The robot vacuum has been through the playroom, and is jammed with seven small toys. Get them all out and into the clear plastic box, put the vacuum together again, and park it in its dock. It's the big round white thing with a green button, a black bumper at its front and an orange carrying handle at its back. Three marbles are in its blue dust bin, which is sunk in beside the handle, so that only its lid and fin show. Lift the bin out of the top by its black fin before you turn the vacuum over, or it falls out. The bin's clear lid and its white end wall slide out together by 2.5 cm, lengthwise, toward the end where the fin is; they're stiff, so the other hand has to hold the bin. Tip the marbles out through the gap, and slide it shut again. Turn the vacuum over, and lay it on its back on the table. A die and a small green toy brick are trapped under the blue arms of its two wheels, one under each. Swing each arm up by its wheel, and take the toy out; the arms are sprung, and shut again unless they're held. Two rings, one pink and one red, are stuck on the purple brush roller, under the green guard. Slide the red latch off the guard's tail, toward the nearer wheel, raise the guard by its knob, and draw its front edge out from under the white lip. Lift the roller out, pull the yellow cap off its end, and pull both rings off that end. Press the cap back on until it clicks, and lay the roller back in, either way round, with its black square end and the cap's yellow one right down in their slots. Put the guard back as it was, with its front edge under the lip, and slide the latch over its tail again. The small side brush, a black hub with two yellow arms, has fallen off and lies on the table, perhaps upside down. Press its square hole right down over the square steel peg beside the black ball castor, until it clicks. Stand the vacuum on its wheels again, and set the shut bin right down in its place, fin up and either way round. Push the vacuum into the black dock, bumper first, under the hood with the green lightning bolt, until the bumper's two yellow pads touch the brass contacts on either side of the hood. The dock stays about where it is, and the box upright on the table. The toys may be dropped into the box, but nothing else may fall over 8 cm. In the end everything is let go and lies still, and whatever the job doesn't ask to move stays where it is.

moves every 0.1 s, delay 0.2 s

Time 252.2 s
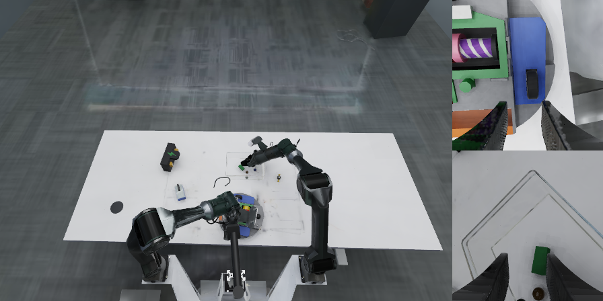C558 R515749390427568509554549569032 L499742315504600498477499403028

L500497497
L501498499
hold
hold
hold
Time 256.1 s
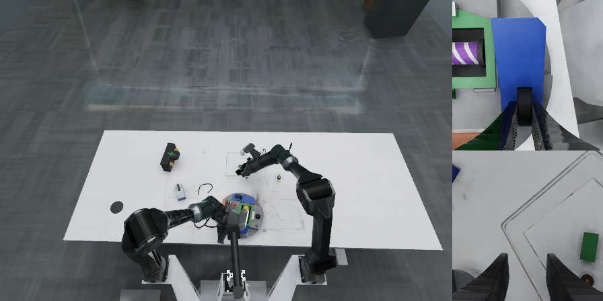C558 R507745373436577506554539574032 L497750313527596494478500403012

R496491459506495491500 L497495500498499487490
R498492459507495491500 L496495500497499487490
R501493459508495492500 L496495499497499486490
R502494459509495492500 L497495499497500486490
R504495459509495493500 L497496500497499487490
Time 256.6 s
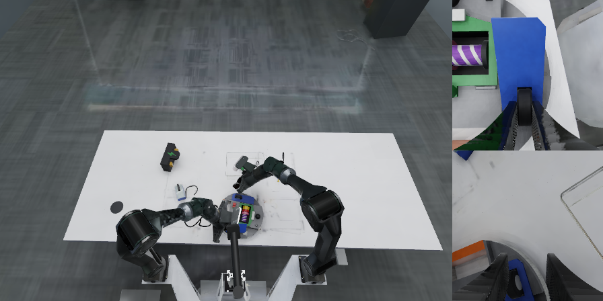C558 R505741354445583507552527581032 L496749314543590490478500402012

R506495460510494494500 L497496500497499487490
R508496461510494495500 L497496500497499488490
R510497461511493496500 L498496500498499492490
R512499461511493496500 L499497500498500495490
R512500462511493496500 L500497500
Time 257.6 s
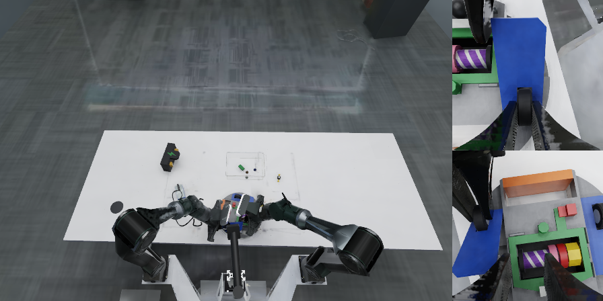C558 R512741319453586518534499594027 L495749314558580486477500403012

R509506479504494499500 L501498502
R510508477503493498500 L501498504
R509508480502494498500 L501498504
R506504488503496500500 L501499504
R503501493504497501500 L501499503
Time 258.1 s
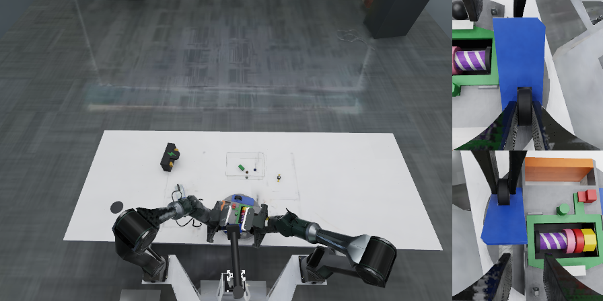C558 R516744311453586520527492596026 L495748313558580485477498403012

R502500495504497501500 L500499502
R502500495504498501500
R503500495504498501500
R502500495503498501500
R501499498503498501500
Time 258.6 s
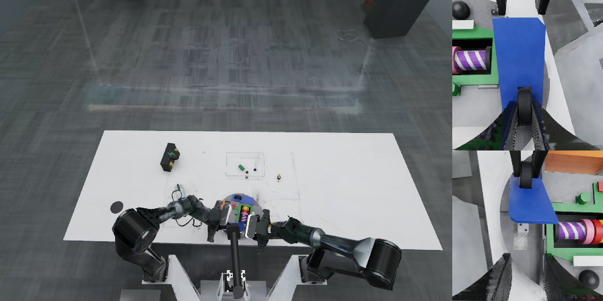C558 R518745307452586520523490597026 L495748313558580485478498402012

R499498501
R498497502
R498497502
R498497502
R498497502
R499498502
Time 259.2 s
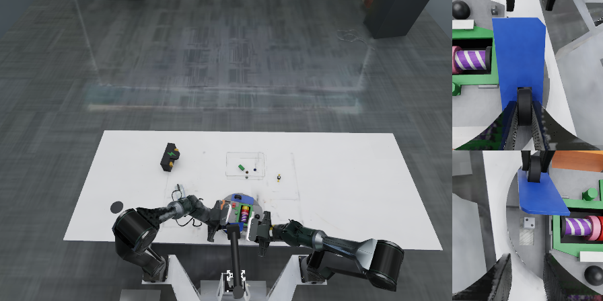C558 R518746306452585521521488597026 L495748314558580486478498402012

R499499501
hold
hold
hold
hold
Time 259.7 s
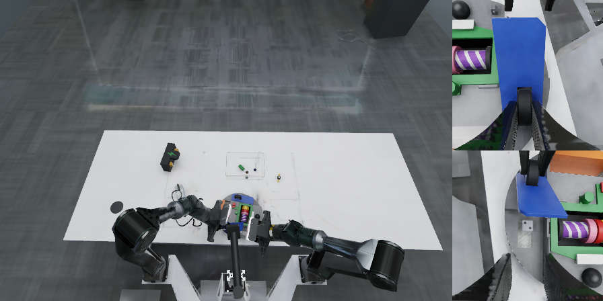C558 R518745307451585522521487597026 L495748314558580486479498402012

R494505502500499500500
R488510505500497500500
R483514506500495499500
R480515506501495499500
R480514507501497499500
R482515507501498498500
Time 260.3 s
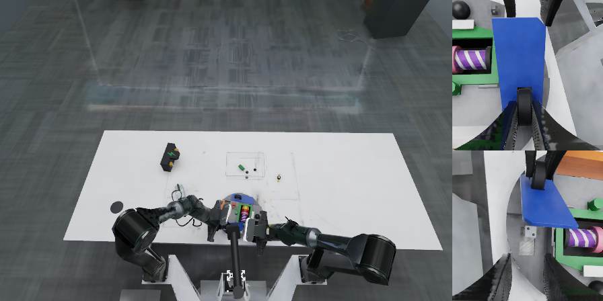C558 R514749308451585519516487598026 L495748314558580486479498402012

R484516506
R485517505500500497500
R488514505
R490511504500501498500
R494506502499500499500
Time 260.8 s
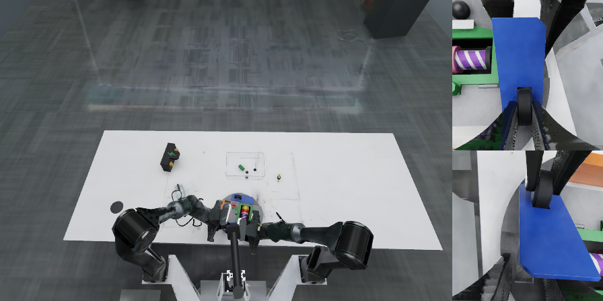C558 R509756310454587519515486598026 L495748314558580486479498402012

R496504501
R498502500498499500500
R498502500
R498502499497499500500
R499502499497499501500
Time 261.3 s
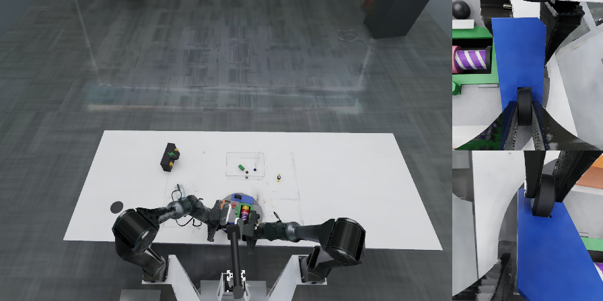C558 R508757310454587519514485598026 L495748314558580486479499402012

R499502499497499501500
R499502499497499501500
R499502499498499501474
R499501499499499502474
R502491498500499504487
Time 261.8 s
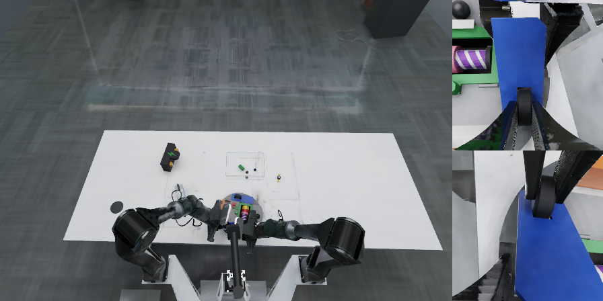C558 R507757310453587517513488598014 L495748314558580486479499402012

R506483497501500507487
R509476495501499508487
R510473494502498508490
R507481495500499505490
R505491496
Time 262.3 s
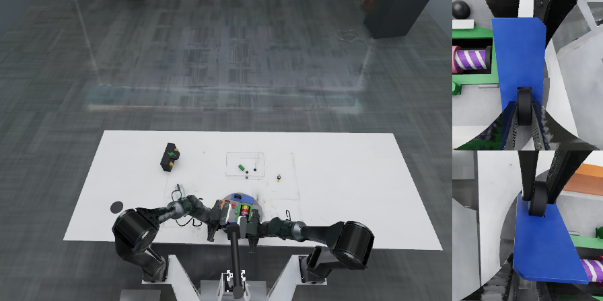C558 R509751310447583518514488598014 L495748314558580486479499402012

R503497497
R502498498
R501498498
R501498498
R501499498
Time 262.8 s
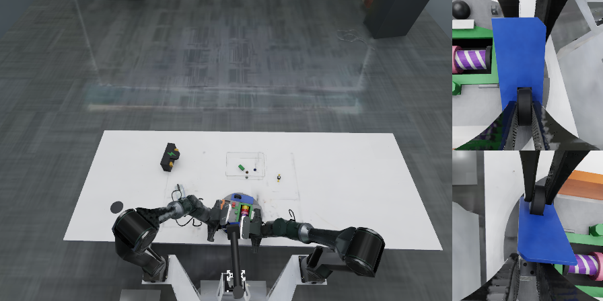C558 R510749309445582517514488598014 L495748314558580486479499402012

hold
hold
hold
hold
R508488505498502500490
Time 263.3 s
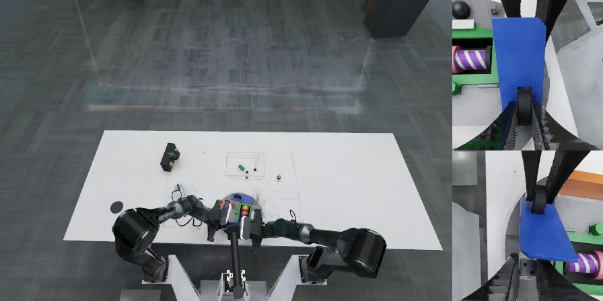C558 R510748309445582517513488598014 L495748314558580486479499402012

R516477510496504500490
R516478511496505500490
R502483520495506500490
R488488530492509501490
R480488539491511502490
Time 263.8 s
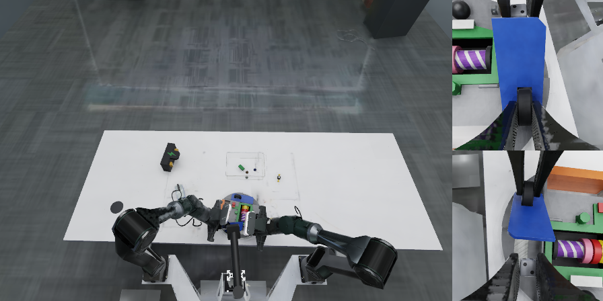C558 R514743311445582515517494598014 L495748314558580486479499402012

R484493530492509501490
R486496531492509502490
R485497535491509502490
R484497542490510503490
R487497532492508502490
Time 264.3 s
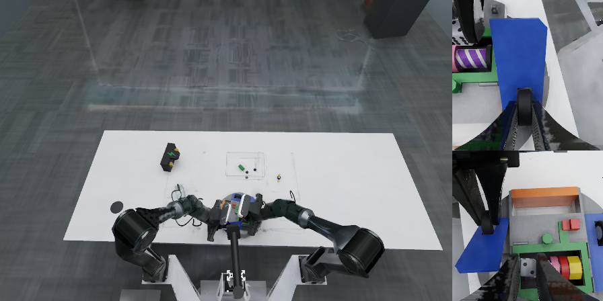C558 R508739325445582514530504595014 L495748314558580487479499402012

R490499533492508503490
R491500537491509503490
R491501544490510504490
R492500534493508503490
R495502534493508503490 L502501500501500505490
